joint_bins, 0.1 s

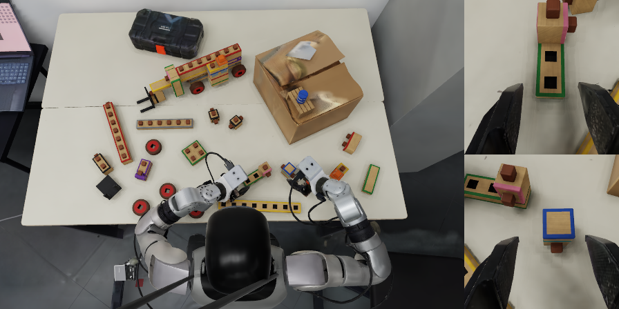R joints -5 -65 -5 -28 45 51 31, 271 -184 72, 50 51 -70, 70 -72 -2, 55. L joints -41 32 -34 -31 -60 70 15, 258 -23 55, 41 -64 -65, -84 -54 -1, 45. Camera 14 3 1034, 32 0 -95, -2 -100 -1

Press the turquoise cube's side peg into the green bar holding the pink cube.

128 128 127 128 128 128 128 173 128 128 128 128 128 128 128 145
